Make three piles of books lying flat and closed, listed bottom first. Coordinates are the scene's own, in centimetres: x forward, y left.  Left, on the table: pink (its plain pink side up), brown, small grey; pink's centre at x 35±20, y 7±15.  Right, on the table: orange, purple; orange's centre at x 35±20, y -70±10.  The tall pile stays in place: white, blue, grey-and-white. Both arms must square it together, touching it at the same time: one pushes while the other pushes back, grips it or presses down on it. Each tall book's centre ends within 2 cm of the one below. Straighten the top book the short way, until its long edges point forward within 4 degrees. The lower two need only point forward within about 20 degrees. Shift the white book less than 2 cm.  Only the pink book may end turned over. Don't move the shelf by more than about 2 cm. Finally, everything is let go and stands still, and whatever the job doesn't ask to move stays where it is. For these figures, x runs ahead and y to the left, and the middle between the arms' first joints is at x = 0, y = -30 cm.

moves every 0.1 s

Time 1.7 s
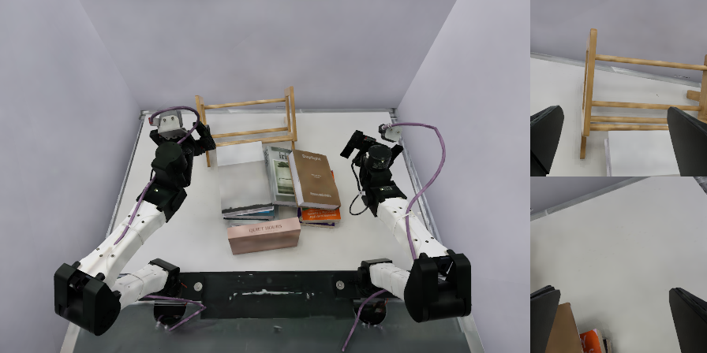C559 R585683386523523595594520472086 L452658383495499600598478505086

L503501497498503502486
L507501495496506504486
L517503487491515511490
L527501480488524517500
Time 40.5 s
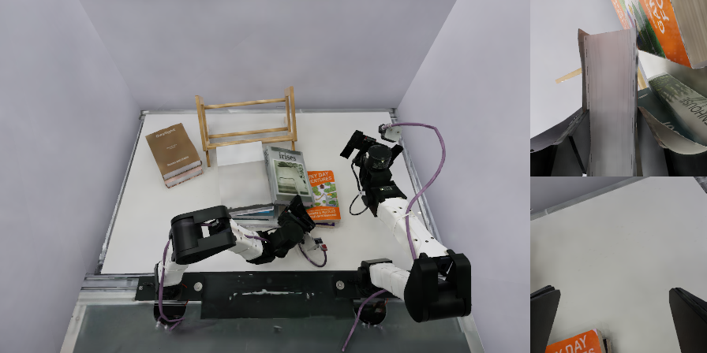C559 R585683386523523595594520472086 L533716353551528581462592492037

L502500498499502498464
L502496497
L503492497500501499490
L503479497500500501490
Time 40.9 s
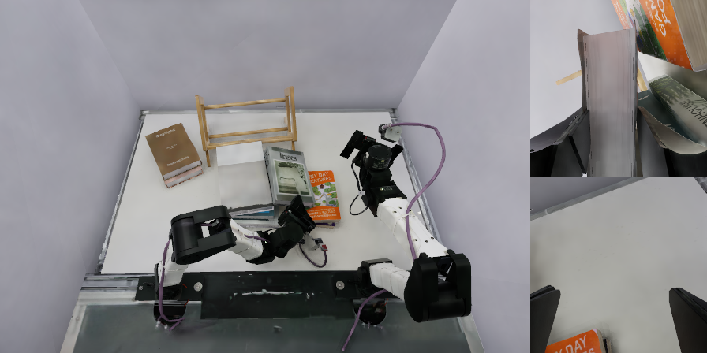C559 R585683386523523595594520472086 L533716353552528581462592492037

L503466496500499502490
L485449495499497500490
L466434495498494497490
L444429495498491493490
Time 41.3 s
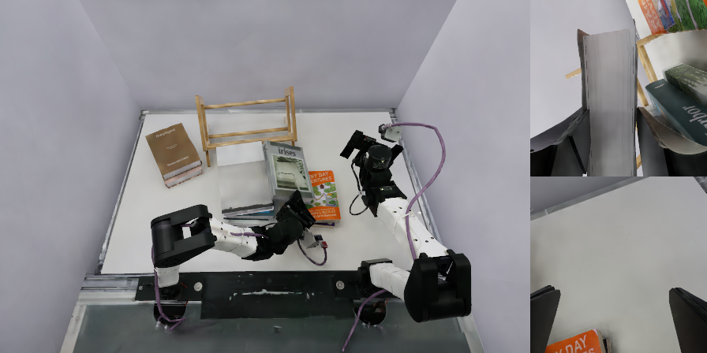C559 R585683386523523595594520472086 L532707353551530580461592491037

L428437494497490493490
L417454498496488495490
L411466503495486497490
L409474506495486496490
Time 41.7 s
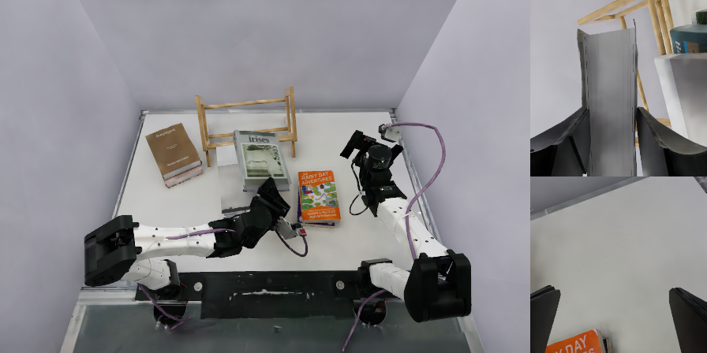C559 R585683386523523595594520472086 L507683352548525584476596486037

L409480507495486495490
L409488510496486494490
L411495512497487494490
L414504515497488493490
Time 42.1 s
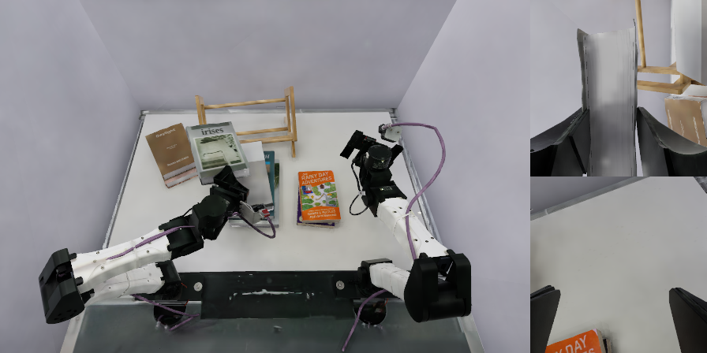C559 R585683386523523595594520472086 L481675356537520591489598483037

L418509516497489492490
L425514522497492492490
L431516528498494491490
L444523539498499492490
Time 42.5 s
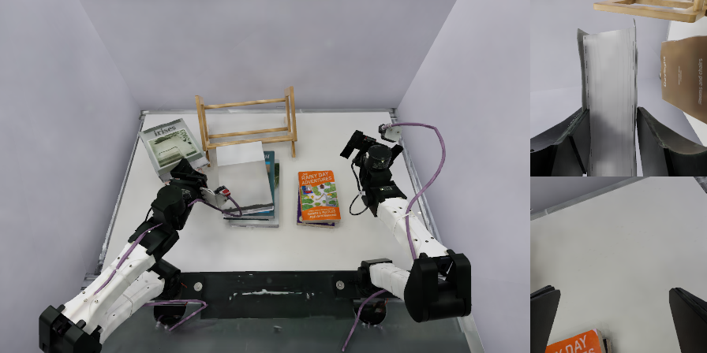C559 R585683386523523595594520472086 L446677365517518597504598481037

L457526549500503492490
L476528561502508494490
L487526569506510495490
L495518566510511497490
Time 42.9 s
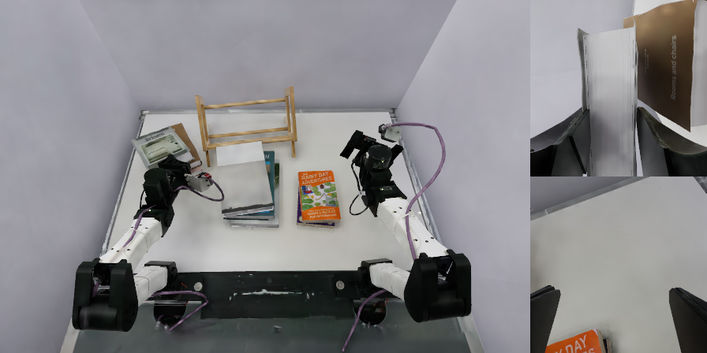C559 R585683386523523595594520472086 L431697383515530594511594469037

L497508562514509499490
L500496543516507499490
L503500527513505500490
L505500511510504500490
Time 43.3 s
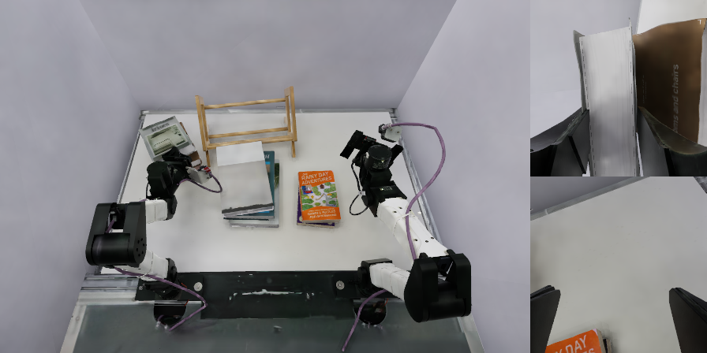C559 R585683386523523595594520472086 L430704395520522595510596475037

L505501505507503500490
L503501501506502500490
L502500500504502500490
L502499500504501500490
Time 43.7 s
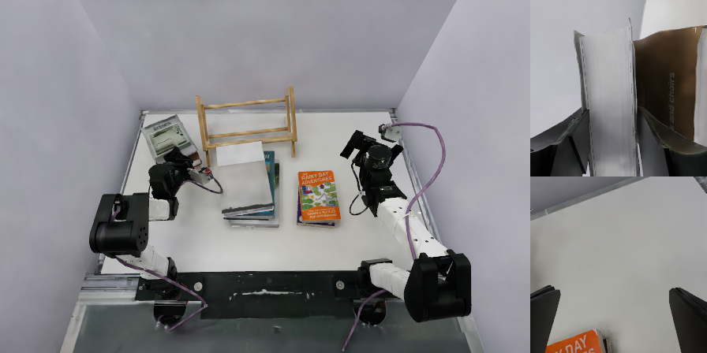C559 R585683386523523595594520472086 L431705396522519596510597478037

L502497500
L502497500
L501497499
L501496499
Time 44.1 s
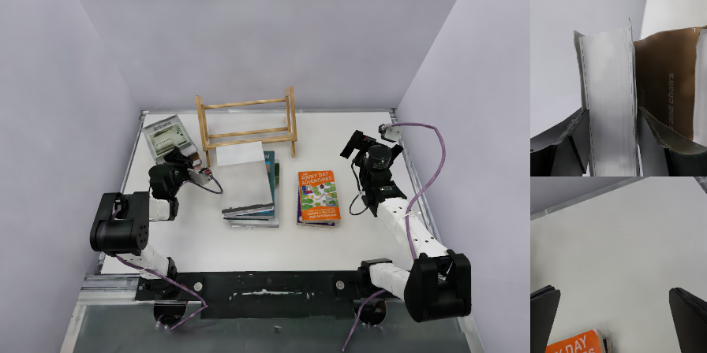C559 R585683386523523595594520472086 L431706396522518596510597479037

L501496499
L501496500
L501496500
L501496500
L501496500
L501497500
L501497500
L501498500
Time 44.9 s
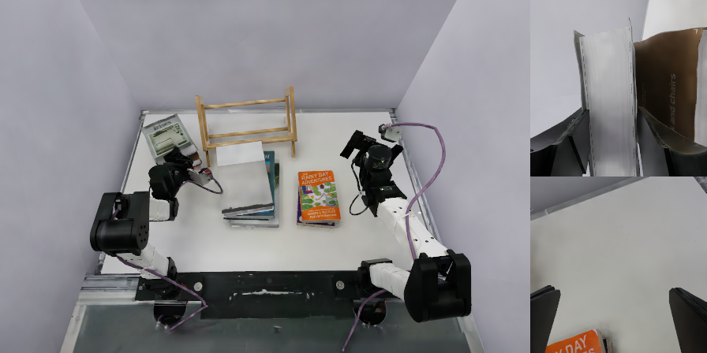C559 R585683386523523595594520472086 L431705396522517596510597480037

L501498500
L501498500
hold
hold
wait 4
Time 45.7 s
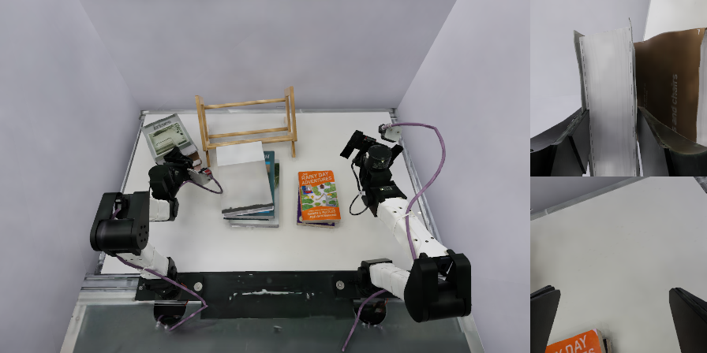C559 R585683386523523595594520472086 L431705396522517596510598481037

hold
hold
hold
hold
R500500500500500500460 L500503500496500499527
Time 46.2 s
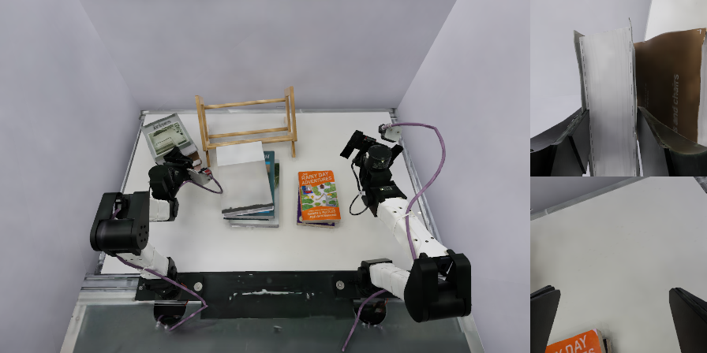C559 R585683386523523595594520472080 L431705396522516596510598481037

R500500500500500500460 L500506499493500497527
R500500500500500500462 L500514499484500492526
R500500500500500500488 L501520500475500487500
R500500500500500500492 L508514489476500486500
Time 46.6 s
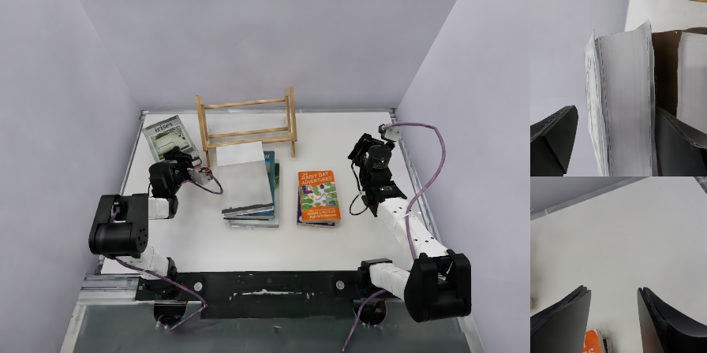C559 R585683386523523595594520472037 L431708396523525594514595471063

L513510476478500487500
L536498467481500489500
L557487467483500490500
L573477470484500491500
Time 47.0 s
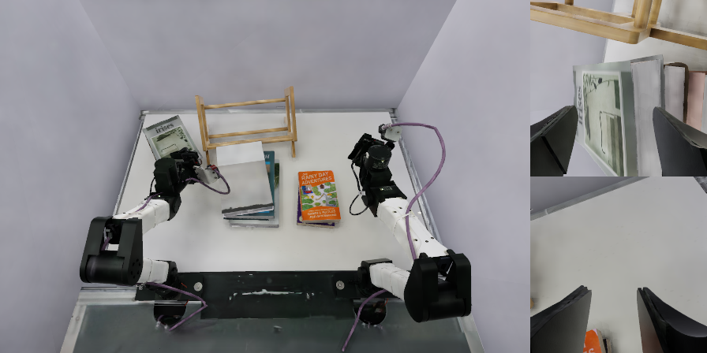C559 R585683386523523595594520472036 L441703391530533590522589460063

L570471475485496492500
R499504501496500501500 L563469479485491492500
R497508502493499502500 L560472478484489492500
R493520504483498504500 L561484474481488490500
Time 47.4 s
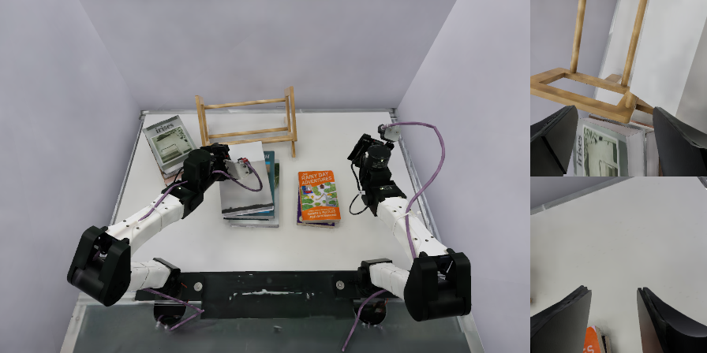C559 R585685386523527594594519472036 L474688384541535584529582451063

R488527507474497507500 L563493473479487488500
R483537509464497511500 L562517470474487484500
R480548507456498513500 L561534466470487481500
R478556502451500515500 L557543459469486479500
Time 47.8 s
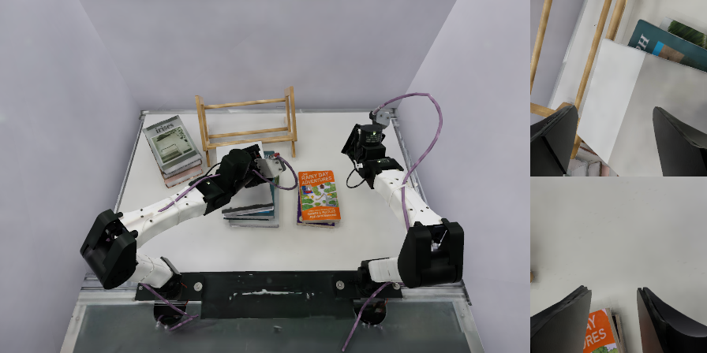C559 R581691392517549585594519470036 L497687376545543578541568439063

R477561496447502516500 L558541454469486477500
R479556490446504516500 L559536449471485477500
R480549486446506516500 L559531447473485476500
R484538481446509515500 L557529446474485477500
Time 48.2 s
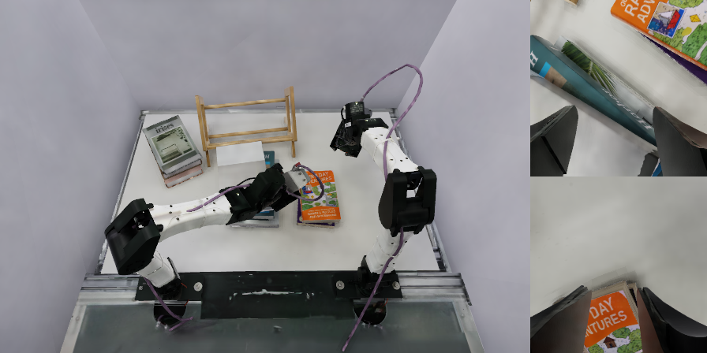C559 R573708400508587548590514460036 L521702357553555565557533425063

R488528475446511515500 L556528447474485478500
R492523469449511513500 L548525458478485481500
R494521463453510512500 L542522468482486483500
R497520459462507509500 L524517485489488488500
